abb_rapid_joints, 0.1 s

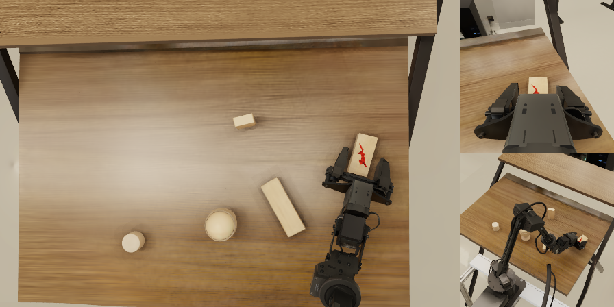R joints -25 22 47 -12 -44 7, 344 -144 30, 86 -27 -43, -30 -95 0, 48. Camera 349 -10 786, 2 8 -100, -2 -100 -8
MoveAbsJ [-25.0,22.4,46.9,-12.3,-44.0,6.5], vmax, fine, tool0;
g_MoveTo 48.4;

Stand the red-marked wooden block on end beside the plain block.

MoveAbsJ [-24.5,24.4,46.8,-12.2,-46.3,6.2], vmax, fine, tool0;
g_MoveTo 49.0;
